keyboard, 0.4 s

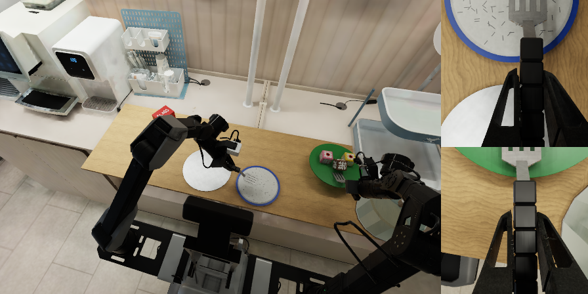R 457 741 349, 0 91 42, 100 2 -5, 16. L 42 759 445, 57 79 -21, -34 0 -94, 16. Camera 904, 0 82 58, 100 0 0

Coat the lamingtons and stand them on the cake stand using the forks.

R> a1 f1 s25 i2 l1 x16 L> x16
